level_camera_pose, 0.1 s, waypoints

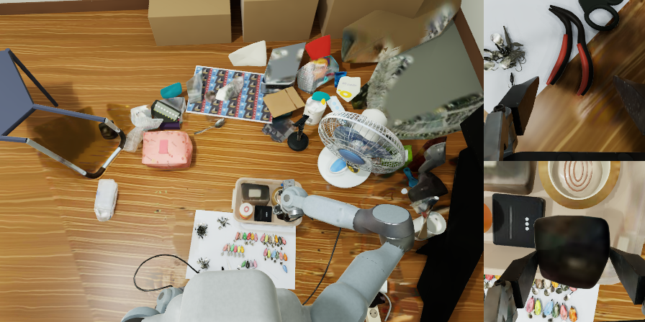R 188 1447 404, 0 99 11, 100 -1 7, 68. L -141 1513 107, 32 91 25, 63 0 -78, 70. Camera 1574, 0 91 41, 100 0 0
R547862351500599511600499507068 L465878277532591525563500422070

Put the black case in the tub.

R548876351500599511600499508027 L465884278532592525562500422070
